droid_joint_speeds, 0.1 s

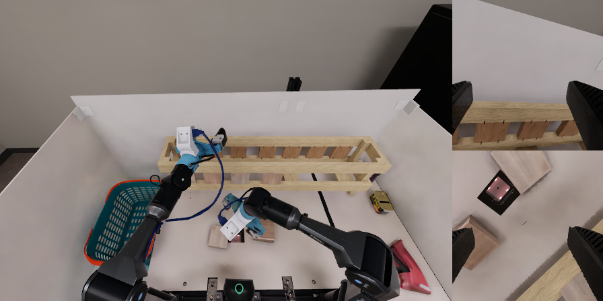R joints 54 99 -88 -6 68 -77, 246 33 309, 22 17 -96, 68 68 28, 95. L joints -18 82 -73 -44 1 28, 469 140 538, 95 -30 -10, -26 -93 27, 94. Camera -49 71 1009, 67 1 -74, -1 -100 -2

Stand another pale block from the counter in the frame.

[0.19, 0.38, -0.25, -0.12, 0.01, -0.47, 0.00, 0.00, 0.00, 0.00, 0.00, 0.00, 0.00, 0.00]
